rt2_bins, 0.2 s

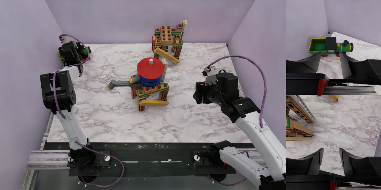R 267 -234 176, 73 19 -65, 26 -97 1, 58. L 590 461 112, 88 39 -27, 40 -92 -1, 65. Camera -107 49 848, 48 -1 -88, -1 -100 0

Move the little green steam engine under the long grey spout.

0 128 128 128 128 128 128 83 134 131 126 128 127 128 63
